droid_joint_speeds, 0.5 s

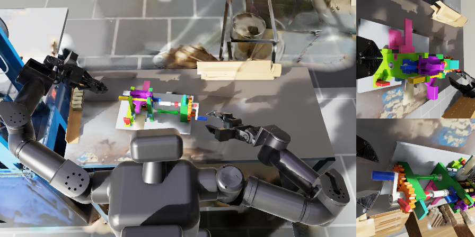R joints 83 -68 -67 -145 -11 3 23, 370 -216 122, 62 57 -54, 70 -9 71, 47. L joints -103 57 -111 -65 65 -10 -84, 510 247 169, -10 -81 -57, -99 12 0, 0. Camera -323 -65 1276, 52 -1 -85, -2 -100 0

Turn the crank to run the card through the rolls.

[0.00, -0.10, 0.05, 0.01, 0.01, 0.07, -0.08, 0.55, 0.00, 0.00, 0.00, 0.00, 0.00, 0.00, 0.00, 1.00]
